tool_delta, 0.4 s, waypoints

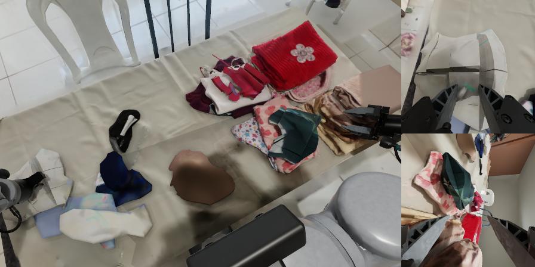R 459 642 319, -81 42 40, -38 -91 20, 74. L -528 743 117, -21 95 22, 74 0 67, 34. Camera 824, 0 92 39, 100 0 0

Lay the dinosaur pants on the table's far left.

L502501499500501500466
